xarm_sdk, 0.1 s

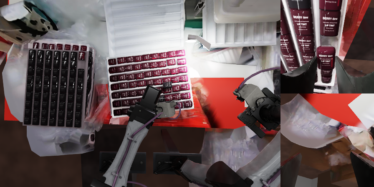R 228 -395 281, -2 1 -100, 73 -68 -2, 87. L 251 35 145, 4 -13 -99, -99 -14 -2, 30. Camera 295 -2 939, 4 6 -100, 0 -100 -6
right.set_servo_cartesian([228.5, -395.0, 281.2, -178.9, 0.2, 46.8])
right.set_gripper_position(848)
left.set_servo_cartesian([250.8, 35.4, 145.1, -178.9, -7.6, -81.8])
left.set_gripper_position(297)

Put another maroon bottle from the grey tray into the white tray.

right.set_servo_cartesian([228.8, -395.2, 281.0, -179.0, 0.2, 46.9])
right.set_gripper_position(850)
left.set_servo_cartesian([250.2, 34.2, 146.4, -177.9, -7.2, -83.9])
left.set_gripper_position(241)
